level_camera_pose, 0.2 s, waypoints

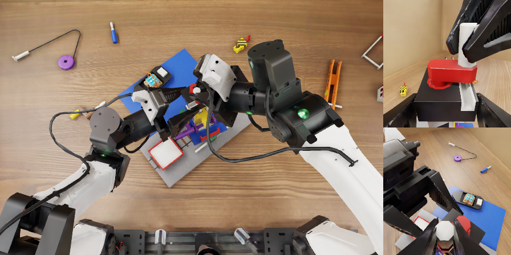R 4 600 269, -79 52 33, 38 -1 93, 15. L -17 655 274, 89 -2 46, 46 -6 -89, 52. Camera 890, -1 95 31, 100 1 0
R501650317421552533538499593015 L496664318589498546546494411052

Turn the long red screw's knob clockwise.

R500651315421553531535498594013 L498665316591500541541498409046
